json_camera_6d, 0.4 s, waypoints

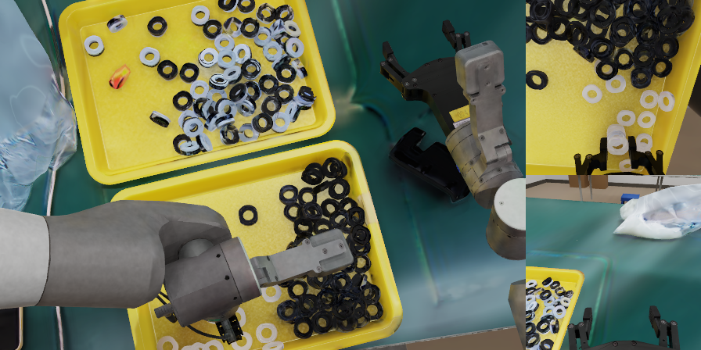R 188 -157 1023, -32 -81 49, 94 -34 5, 70. L -50 160 1035, 0 24 97, 38 90 -22, 25. Camera 1098, 0 -24 -97
{"right": {"position": [0.188, -0.157, 1.023], "rotation": [-0.121, -0.475, -0.871, 0.939, -0.338, 0.054], "gripper": 0.070}, "left": {"position": [-0.050, 0.160, 1.035], "rotation": [0.926, -0.367, 0.088, 0.377, 0.900, -0.219], "gripper": 0.025}}

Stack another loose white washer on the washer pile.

{"right": {"position": [0.188, -0.157, 1.023], "rotation": [-0.121, -0.475, -0.871, 0.939, -0.338, 0.054], "gripper": 0.070}, "left": {"position": [-0.061, 0.161, 1.029], "rotation": [0.960, -0.272, 0.067, 0.280, 0.932, -0.228], "gripper": 0.015}}
